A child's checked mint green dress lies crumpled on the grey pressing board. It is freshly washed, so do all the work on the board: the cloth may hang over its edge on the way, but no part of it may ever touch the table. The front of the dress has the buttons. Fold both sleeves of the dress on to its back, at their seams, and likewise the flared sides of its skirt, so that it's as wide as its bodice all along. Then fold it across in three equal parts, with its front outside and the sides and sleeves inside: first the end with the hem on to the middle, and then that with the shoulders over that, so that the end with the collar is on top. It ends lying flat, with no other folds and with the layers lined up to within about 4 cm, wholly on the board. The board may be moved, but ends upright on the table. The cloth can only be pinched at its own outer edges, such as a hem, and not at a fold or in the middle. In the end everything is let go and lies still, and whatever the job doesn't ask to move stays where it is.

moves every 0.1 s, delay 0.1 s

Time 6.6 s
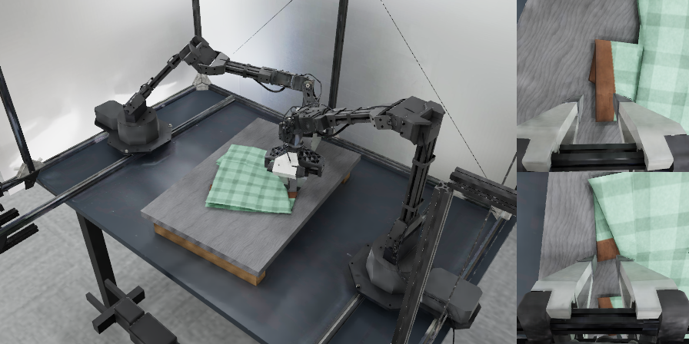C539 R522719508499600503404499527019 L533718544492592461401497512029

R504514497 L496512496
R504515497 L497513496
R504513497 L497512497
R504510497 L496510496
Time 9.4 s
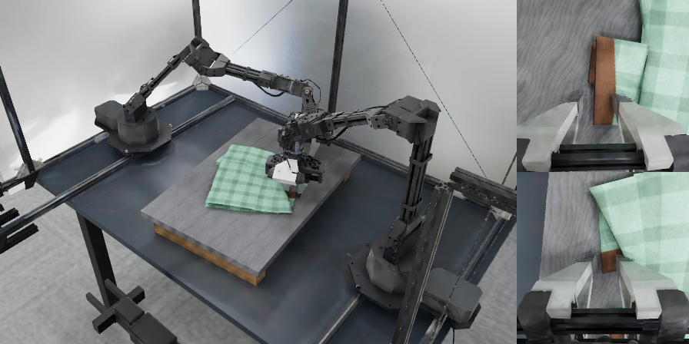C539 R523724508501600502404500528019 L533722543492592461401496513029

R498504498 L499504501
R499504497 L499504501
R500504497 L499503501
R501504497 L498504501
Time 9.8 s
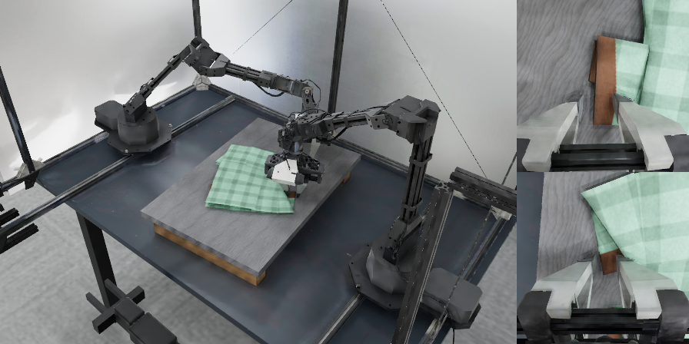C539 R522724508500600502404499528019 L533722543492592461401497512029

R501504497499500499480 L498504501500500500471
R501503497499500499480 L499503501500500500471
R501503497499499499488 L499503501500500501484
R501503497499499499488 L498503501500500501488
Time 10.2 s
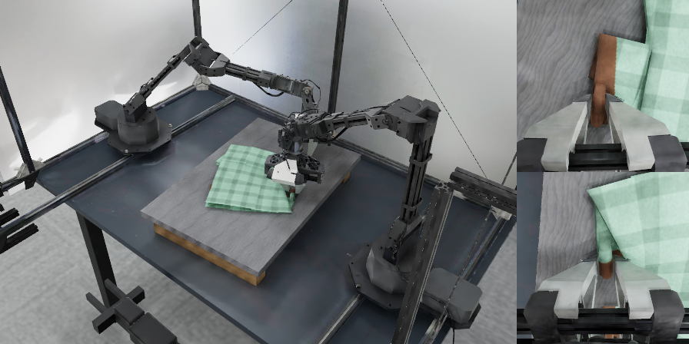C539 R522724508500600502404499528012 L533722543493592461401497512013

R501503497499500499488 L498502501500500501488
R501503497 L498503501500500501488
R501503497 L498503501
R501503497 L498503501
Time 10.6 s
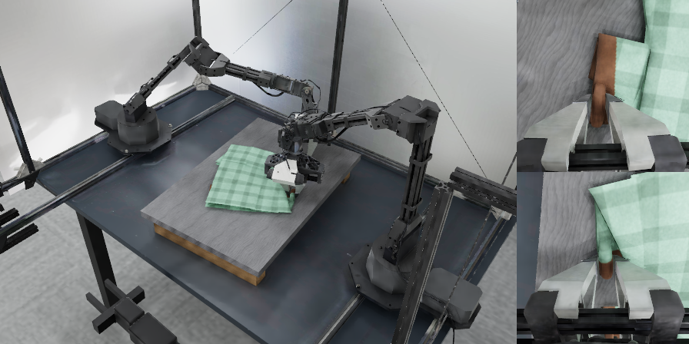C539 R522724508500600502404499528012 L533722543493592461401497512013

R501503497 L499502501
R501503497 L499502501
R501503497 L499503501
R501503497 L498502501
R501503497 L498502501
R501503497 L499503501
R500503497 L499503501
R501503497 L498502501
R501503498 L498502501
R501503498 L499503501
R500503497 L499503501
R500491498500499500490 L497491501500500499490
R499480498501500500490 L496479502499500498490
R498465499503499499490 L495463502499500495490
R493451503505499499490 L496446503498500492490
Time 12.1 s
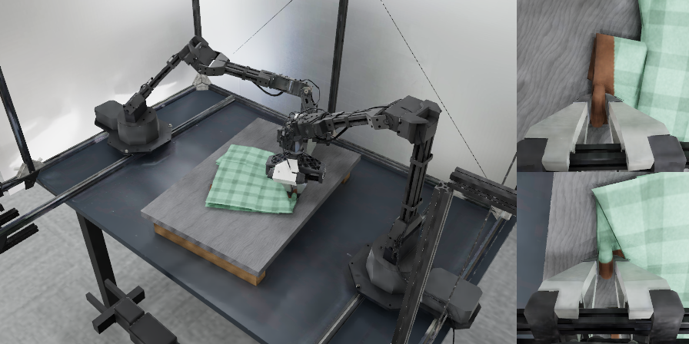C539 R523721506503600501404502528012 L532721543492592461401497512012

R490442509506499499490 L496431506496502489490
R490439513506500499490 L496425509495502488490
R490436517505500499490 L495426515495503487490
R490434520505501499490 L496426521495503486490
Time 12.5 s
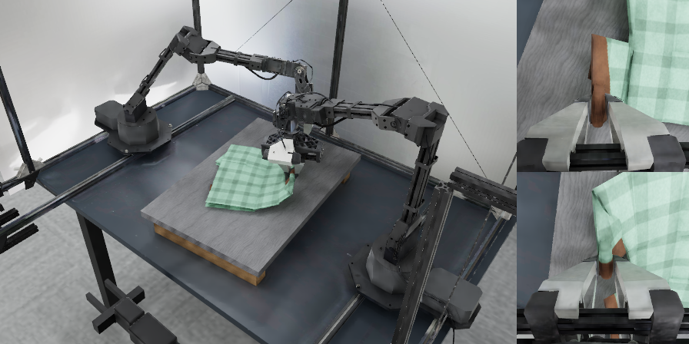C539 R521703510507600506404505528011 L530702544500591459402507517012

R490433521505502499490 L496423523494504485490
R491433519504502499490 L496422521494505484490
R492430511503506498490 L497419511493507483490
R493429503502509498490 L498416503493509482490
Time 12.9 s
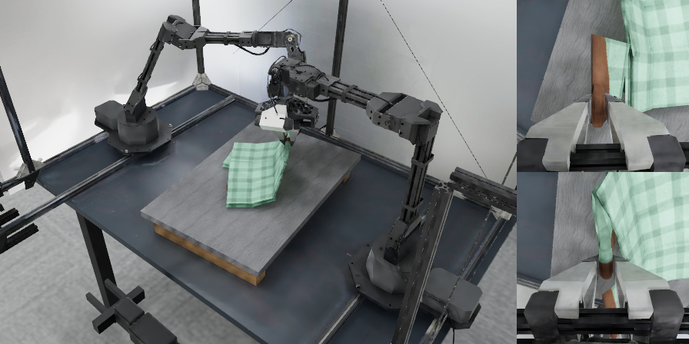C539 R518681516511599509406507532011 L529681551510588454405522523012

R496443494502515499490 L498430497494508485490
R499456489502519500490 L498445494495505488490
R501470489502520501490 L498460494496502492490
R503477489502520502490 L498469494496501494490
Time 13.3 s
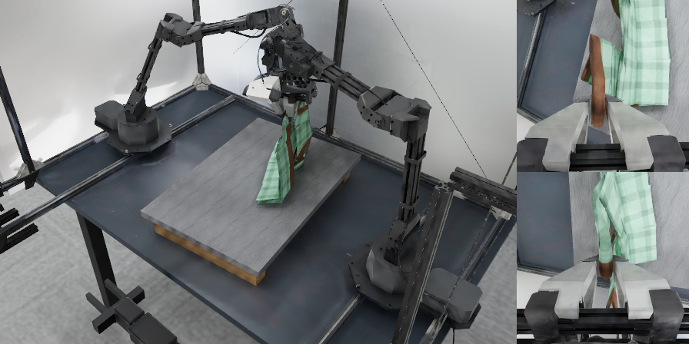C539 R517666514515599507415509553011 L529665549516584449411535529012

R502483491502515502490 L497477494497501496490
R502486493502511502490 L498482495497500497490
R500488495502505503490 L498485497497500497490
R499489497502501503490 L498488498498499498490
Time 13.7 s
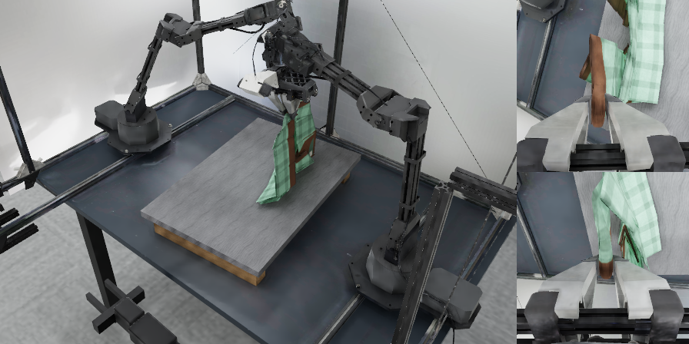C539 R518665512517598505425510566011 L529662548518583447412537529012

R499489497502500503490 L499489498
R499489498502500503490 L498489498
R499490498502500503490 L499489499
R499490498502499503490 L499491499
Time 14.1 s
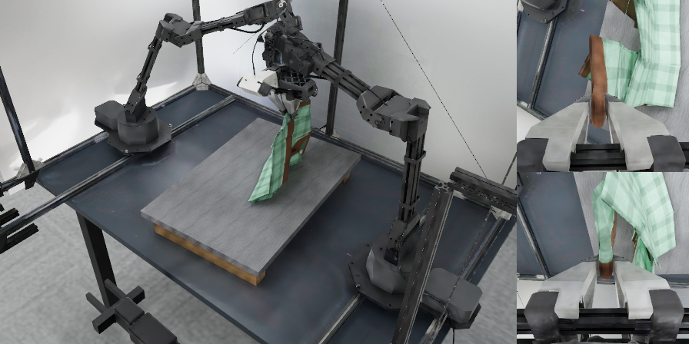C539 R518664512517598505425509566011 L529661548518583447412537528012

R500491498502499502490 L498491499
R501493499 L498493500
R500497500 L499495500
L499496500
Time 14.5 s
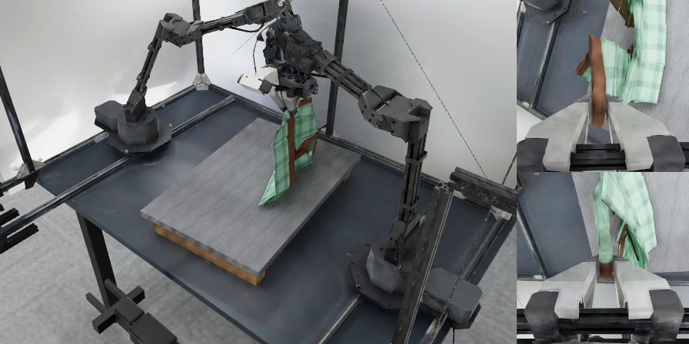C539 R518662511515599506425507566011 L529660548519582447412538528012

L499498500
L499498500
hold
hold
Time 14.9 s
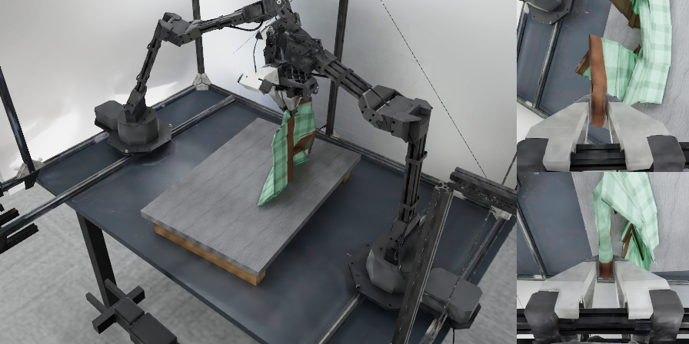C539 R518662511515599506425507566011 L529659548520582446412539528012

hold
L500502501
hold
hold
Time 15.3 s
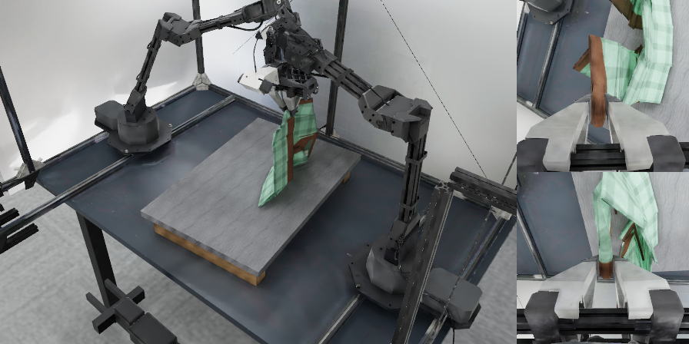C539 R518662511515599507425507566011 L529659548520582446412539528012

hold
hold
hold
hold
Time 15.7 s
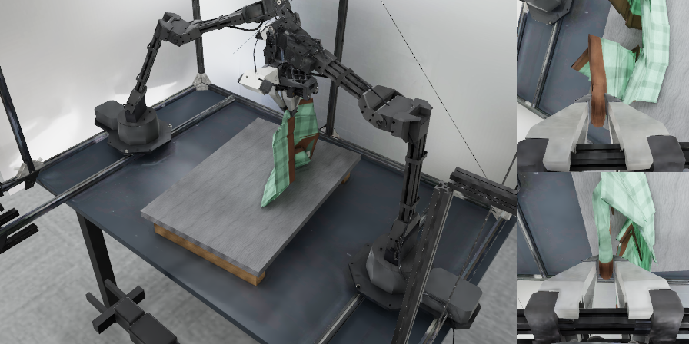C539 R518662511515599507425507566011 L529659548520582446412539528012

hold
hold
hold
hold
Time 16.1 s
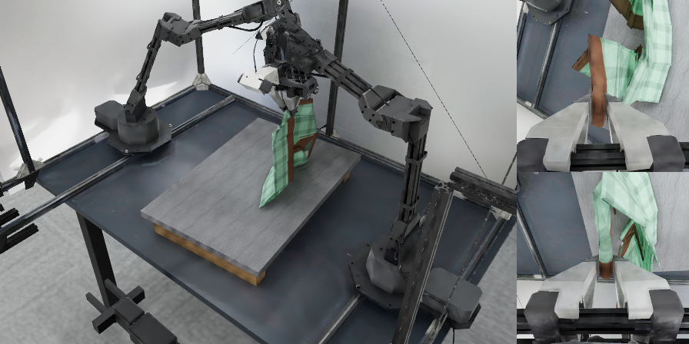C539 R518662511515599507425507566011 L529659548520582446412539528011

hold
hold
hold
hold
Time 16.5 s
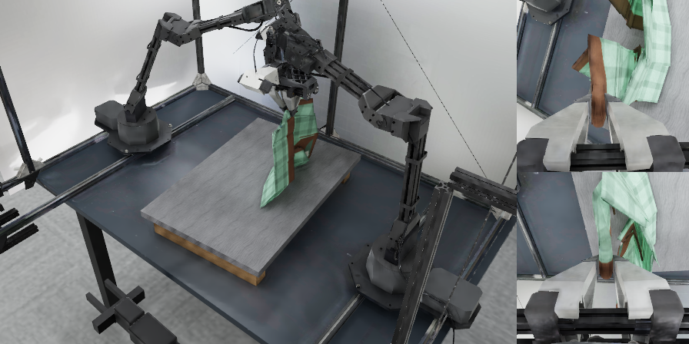C539 R518662511515599507425507566011 L529659548520582446412539528011

hold
hold
hold
hold
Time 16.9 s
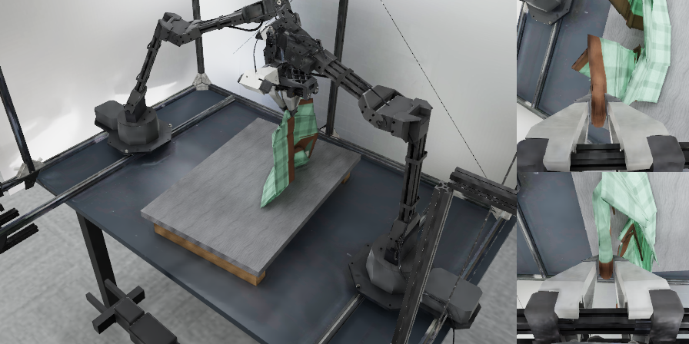C539 R518662511515599507425507566011 L529659548520582446412539528011

hold
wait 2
R501499497500504501490 L500499499
R501499495500508501490 L499499498
R501498491501514501490 L498498496499498500490
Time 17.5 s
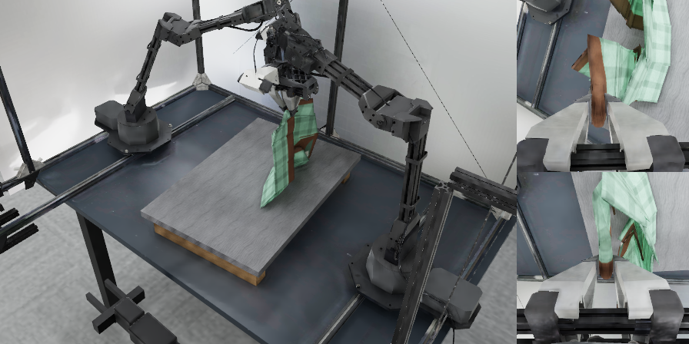C539 R518661511514599507427506569011 L529659548519582446412539528011

R502499487501519501490 L496497493499497501490
R501498484501521500490 L495497492500496501490
R501499483501521500490 L495498492500496501490
R500499483501521500490 L495498493500497501490
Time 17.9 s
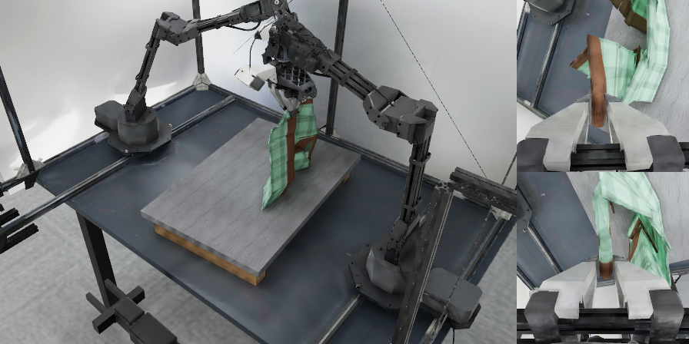C539 R517660506514599506447502585011 L527658545521582447411538524011

R500499482502521500490 L495498493500497501490
R499499482502522499490 L496498493500496502490
R498499482502522499490 L496498493501496502490
R497500482501522498490 L496497493501496502490
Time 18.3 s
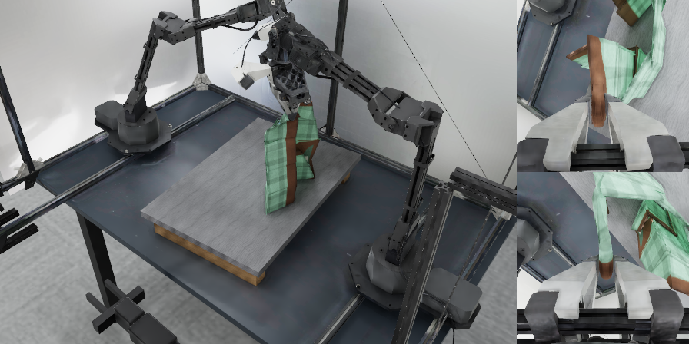C539 R516658500514599506473499596011 L525658543521583448409536520011

R498499482501522498490 L495496493500497502490
R496499483499521498490 L496494494500496501490
R494498484497521498490 L496493495500494501490
R492496486495521499490 L496492496500493501490
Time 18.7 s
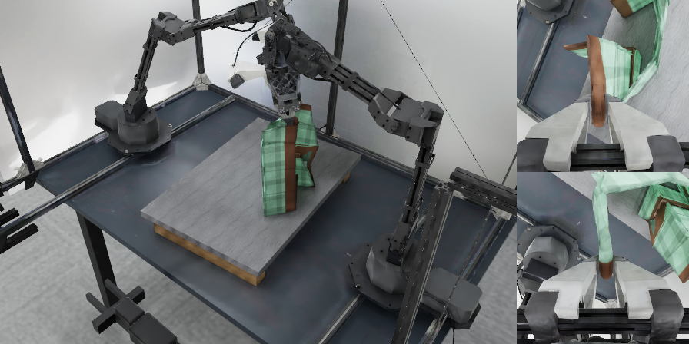C539 R515656494517599501500499600011 L524657541521584449407533515011

R489498488494521499490 L496493496499493502490
R488498490492521499490 L497495497499493502490
R487498490491520499490 L497496498500492502490
R487498491490520501490 L497496499500491502490
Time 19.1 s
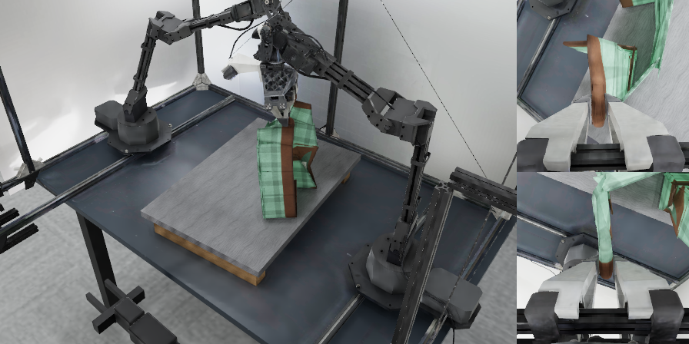C539 R512654489516598489526507596011 L522655540523584450405530507011

R487498494489519502490 L496498499499491503490
R488497496488519503490 L497498500499491503490
R487497497487519503490 L497499501499491503490
R487497496487519504490 L497499500499491503490
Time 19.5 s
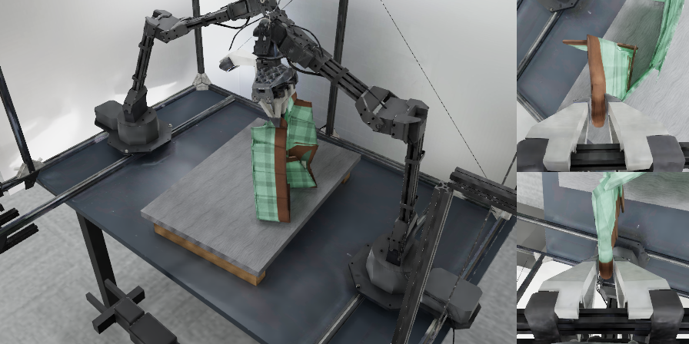C539 R508652486508596473547520586011 L521654540525584452404526496011

R486497496487519504490 L497498500499491503490
R484497497488520505490 L497498501499490504490
R482496499489520505490 L497498502499489504490
R481496500490520505490 L497499503499488504490
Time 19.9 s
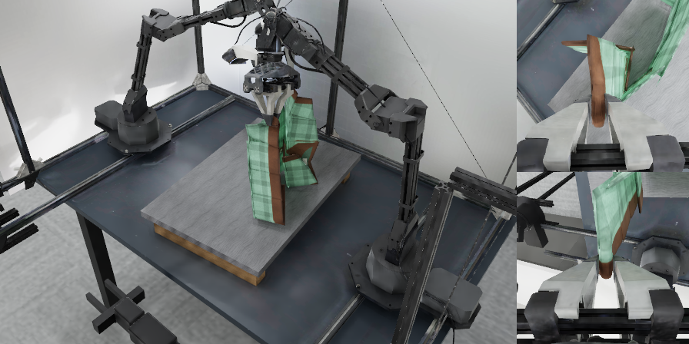C539 R503650484494592460565534568011 L519653540527584454404521483011

R481495500490520505490 L497498503499488504490
R481495501490521506490 L497498503499487504490
R482495500490521506490 L497499503499487504490
R482493501491521505490 L496499505499486505490
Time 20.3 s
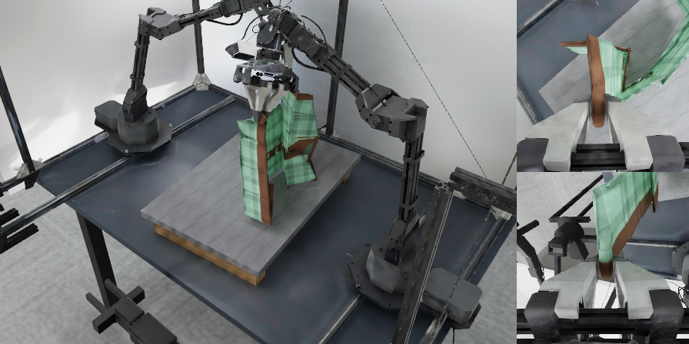C539 R496648483477586454577545546011 L517652541529585457407516467011

R480491502492521504490 L497499507498484506490
R479490503493521504490 L496499508498483506490
R478489504493522504490 L496499508498483506490
R478488504494522504490 L496499508499483506490
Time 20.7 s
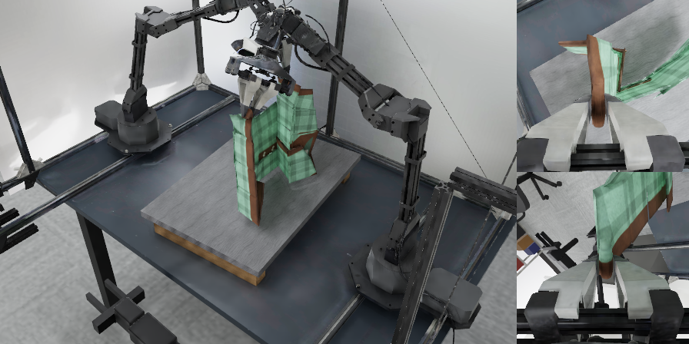C539 R489644484462581455584550520011 L515651544532586460415507448011

R477487505494522504490 L496500508499483506490
R476487506495521505490 L496500510499482507490
R475485506496521506490 L496500511499481507490
R475485507496520506490 L496500512499480507490
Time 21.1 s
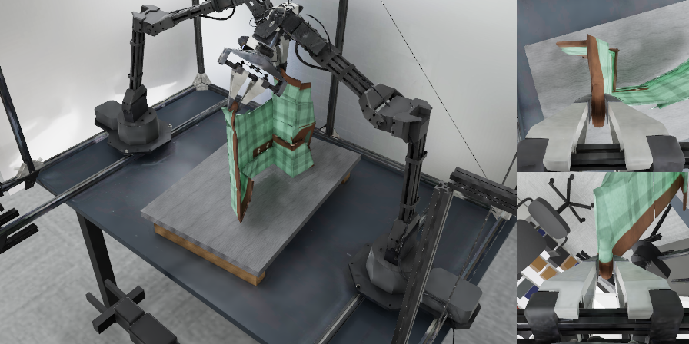C539 R481641487448577462584553492011 L513650547533588465429498430011

R476484508496521506490 L496499512499479507490
R477486509497520506490 L495499512499479507490
R477487509498518506490 L496498512499479506490
R479487511499517506490 L496497513499479505490
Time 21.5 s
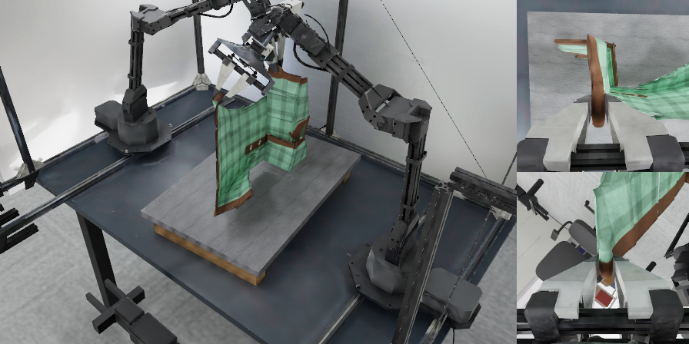C539 R474637489436572473576557469011 L511650551533590471450490414011

R479487511499517506490 L496497513499479505490
R480489512499516506490 L496497514499479506490
R479490512499515506490 L497498514500479506490
R481491513500514505490 L497497515500479505490
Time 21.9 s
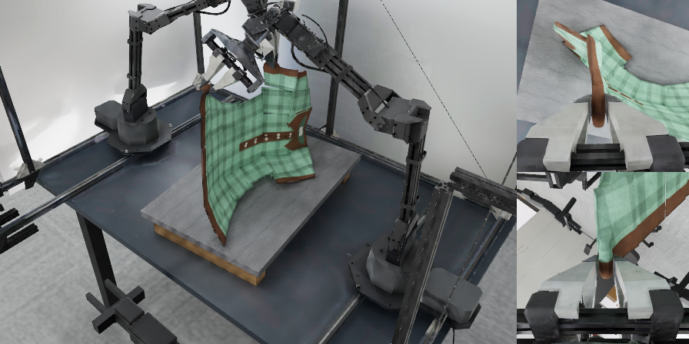C539 R468633492427567486565561454011 L508649555532592477476485404011

R481493514500513505490 L498498516500479505490
R481495514501512505490 L497497516500478505490
R481495514501512505490 L497497516500478505490
R482496514501510505490 L497498518500478504490
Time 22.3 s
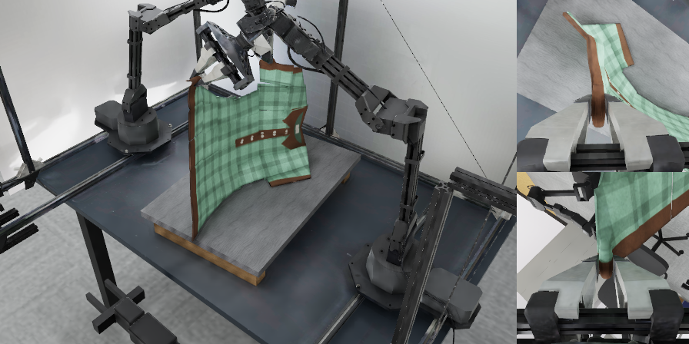C539 R462630496422563497554564445011 L505648558530594484503482402011

R483496513502509505490 L497497518500478503490
R485497514502508505490 L498497519500477503490
R485497513502507505490 L498498520501477503490
R485496514503507505490 L497497520500477503490
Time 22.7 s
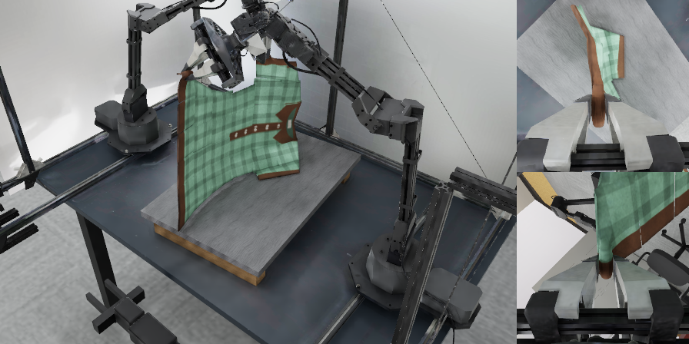C539 R458628499419558506544568441011 L502647563529595490530481406011

R485496514503508505490 L496496521500477502490
R485497514503508505490 L496496521500476502490
R485497514504507504490 L495496521501476501490
R485497515504507504490 L495496521501476501490
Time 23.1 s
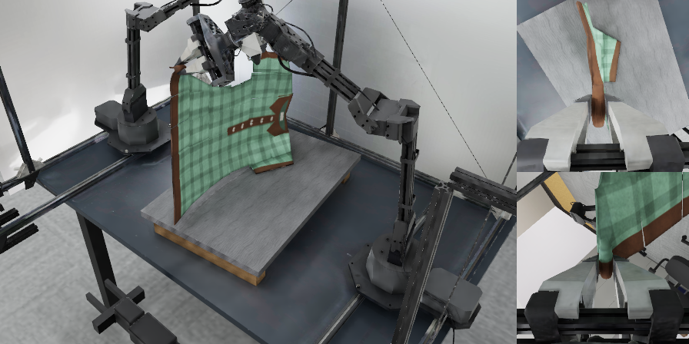C539 R454626503417553515535572440011 L499644568528596496555480419011

R484496515505508504490 L494495522502477501490
R483496516506508504490 L493494524503477500490
R483496516507508504490 L493492524503476499490
R485498516509507504490 L494487524504482496490
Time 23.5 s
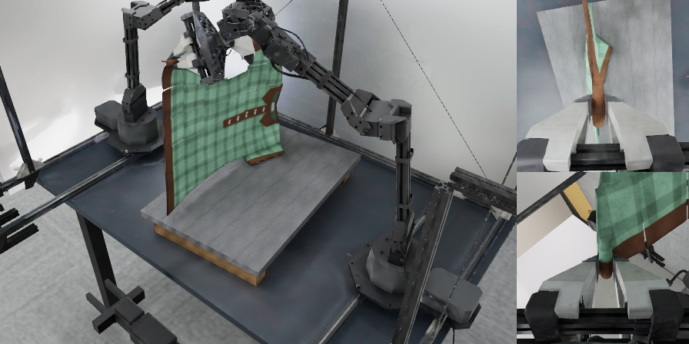C539 R449625508416549525527576441011 L495641573529596504575480437011

R487500516509505503490 L497487522505488496490
R489501514508504501490 L499487519505492495490
R491504512507503500490 L500489516504493496490
R492502509506502501490 L501491514504494496490
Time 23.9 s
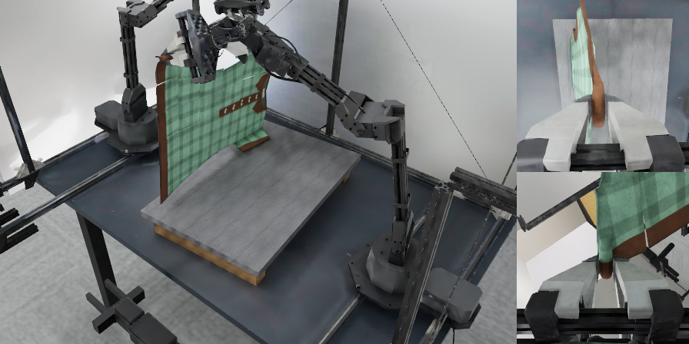C539 R446624512417544533522582447011 L493635578533594510580477444011

R494500507506502501490 L503493512504495497490
R494503507505501500490 L503495510504497498490
R494505507504501500490 L504495509503497498490
R494505507504501500490 L504496509504497498490
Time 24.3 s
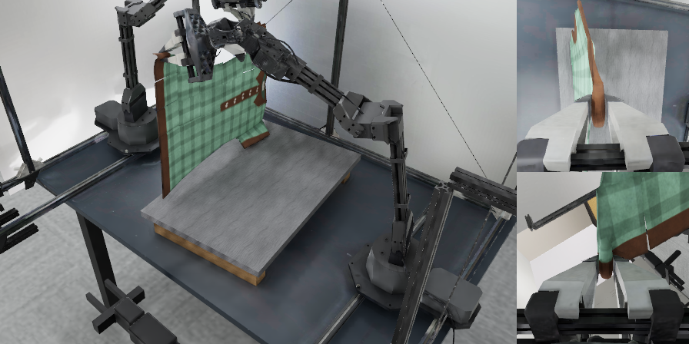C539 R445623513417541537520585451011 L492632580536592512581475446011

R494506507505501499490 L504496509504498498490
R495508505504501499490 L504497508503498499490
R496507504 L504500506503499500490
R497507503 L505503504503499500490
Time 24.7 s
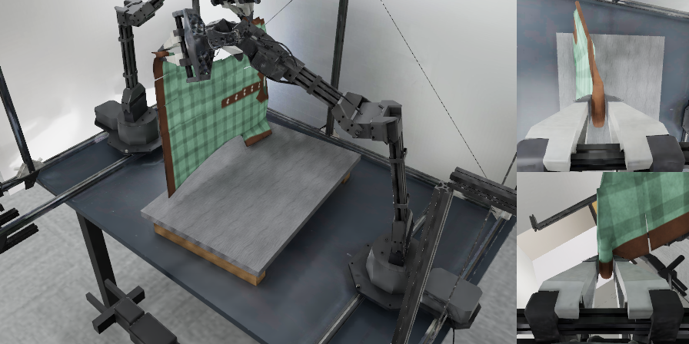C539 R444623515417539539519586453011 L492630582538591514580474447011

R498505502 L505503504503499501490
R498505502 L505504504502499501490
R498503502 L506505504502499501490
R498503501 L506505502
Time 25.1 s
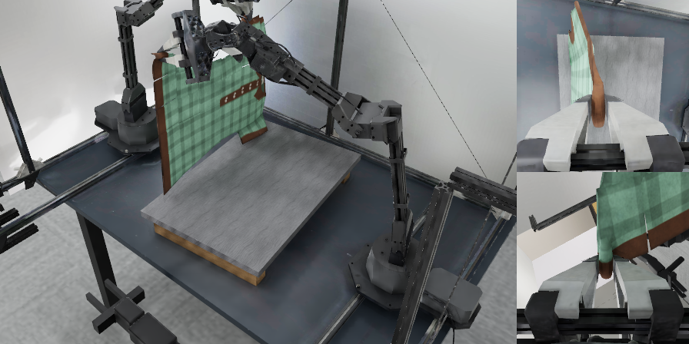C539 R444624515417539539519587454011 L491630582539591514580474447011

R499503501 L505505502
R499504501 L504504501
R499503500 L503502500
L501501501
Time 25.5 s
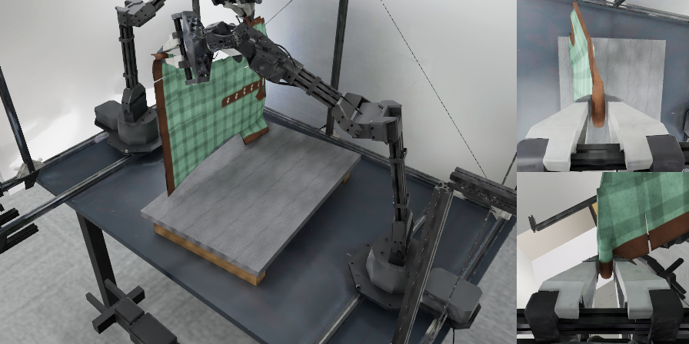C539 R444625515417540539520587454011 L493631582538591516581475447011

hold
hold
hold
hold
